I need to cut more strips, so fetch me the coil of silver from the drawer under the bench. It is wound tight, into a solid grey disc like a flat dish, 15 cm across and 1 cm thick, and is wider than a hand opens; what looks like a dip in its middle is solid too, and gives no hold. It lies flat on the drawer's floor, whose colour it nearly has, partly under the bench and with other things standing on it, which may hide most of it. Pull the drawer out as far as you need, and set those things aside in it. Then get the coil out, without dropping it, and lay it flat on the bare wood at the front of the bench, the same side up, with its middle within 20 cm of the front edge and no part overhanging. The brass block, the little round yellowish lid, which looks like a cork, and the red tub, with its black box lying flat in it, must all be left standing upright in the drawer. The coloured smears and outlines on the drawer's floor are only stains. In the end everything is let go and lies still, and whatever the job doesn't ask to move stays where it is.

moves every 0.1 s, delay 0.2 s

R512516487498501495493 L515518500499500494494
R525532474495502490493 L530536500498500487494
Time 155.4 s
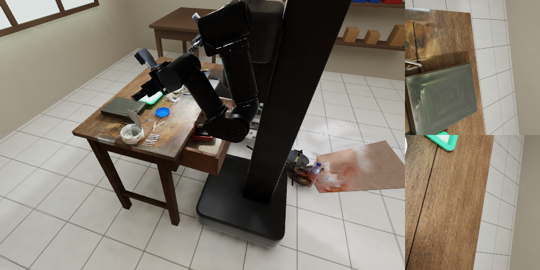C542 R476620575420561504506502600106e579612531 L430618446428558537547502588107e530613392

R532540465493502487488 L538546500498500483488
R532541465493502487492 L538545500498500484491e519493496
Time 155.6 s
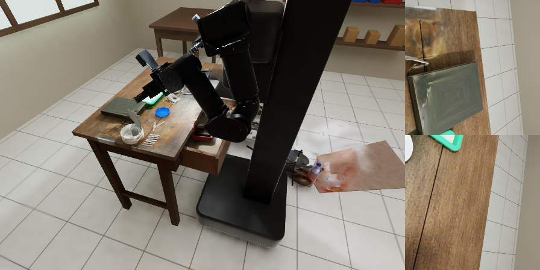C542 R481626571424565503508504600101e582611528 L436625445433565536547499588103e532613393

R532540463494502487489 L539544499497500484487e518493494
R533539463494503487493 L539544496496500483492
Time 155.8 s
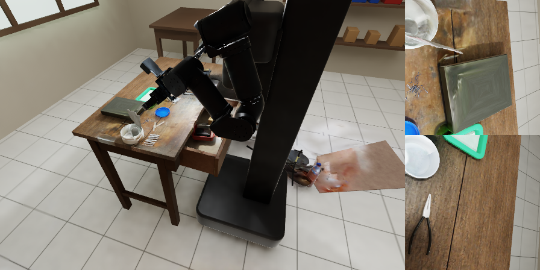C542 R487634564431572501510508599094e587610524 L444633446441572536547495588096e537612393

R534536461493502487489 L542540498497500483488
R536534461493502487492e521486485 L546536500498500483491e513492492
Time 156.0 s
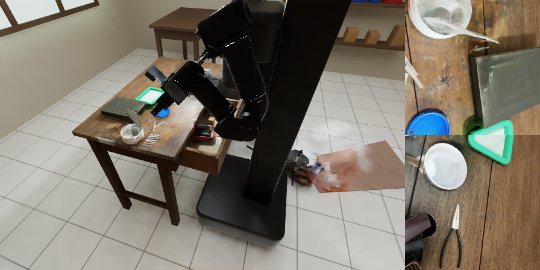C542 R493642557437578500513510599088e591607520 L451642444449580533546493589089e540611392

R537530460493502487489e521484485 L549532497497500482486
R539527460493503487492 L549529493496499483491
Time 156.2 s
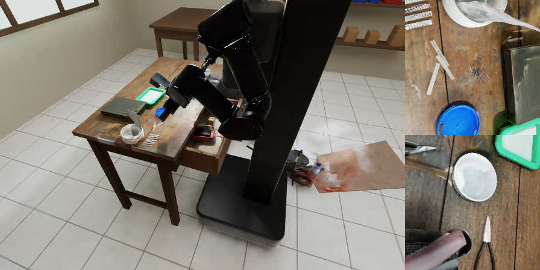C542 R499649550445583498516514598082e595605516 L461649446460586532545488588082e542609391

R538523458493503487489 L551524492496499483487
R540521457493502487492 L556519496497500482491e513488487
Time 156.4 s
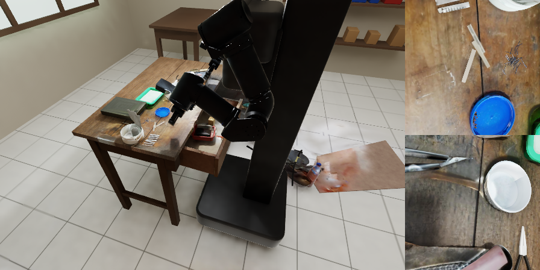C542 R507654542452588495520516597075e598602512 L470655444470591529543485589075e544608389

R540517456493502488489 L556515495497500483487e514488488
R542516456494503488493 L558513495497500483491
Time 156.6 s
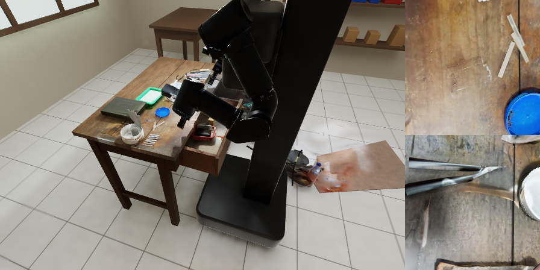C542 R514659534460591491523519596069e601599508 L481658443481594527540482590068e547606387

R542513457494503487489 L557513495498500483488
R544512460494502487493 L556514496498500484492e513482481
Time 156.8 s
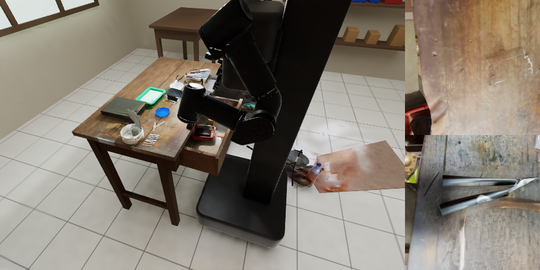C542 R522662524467594488526521594063e605594506 L493661442492596525538480590061e550603385

R543512462495502487489 L548523494498500489493e514479480
R545514459494503487492 L542532492499502493500
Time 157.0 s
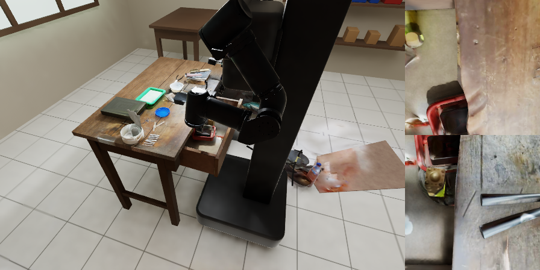C542 R529664516475596484530523593057e608590504 L503663441502597524535477591054e553600383

R528509477496502492495 L524519496499501496500
R513503492499500497500 L511504499
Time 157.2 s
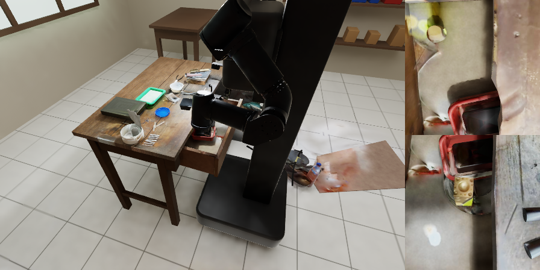C542 R537667507483597481534524591050e611587504 L511670440507597523535476591052e555597380

Le497498494
Le497498494
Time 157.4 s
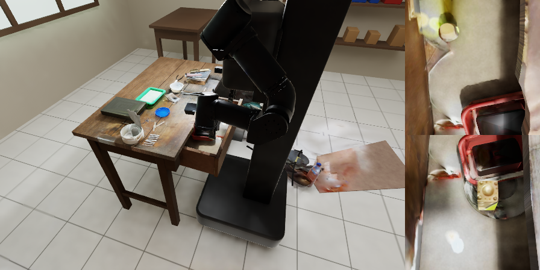C542 R540668505485597480534524591049e613585503 L513671439509597522535476591052e556595379

L501501499
hold
